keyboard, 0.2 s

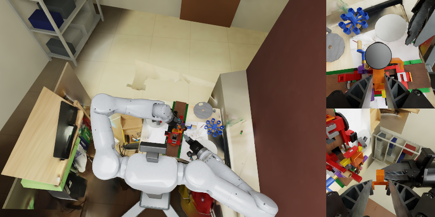R 160 1130 420, -56 28 78, -47 -88 -2, 26. L 120 1149 489, 49 87 0, -30 17 -94, 16. Camera 1355, 2 88 48, 100 -2 0

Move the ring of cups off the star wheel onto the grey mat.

R> d5 f2 w2 k1 l1 z17 L> x16
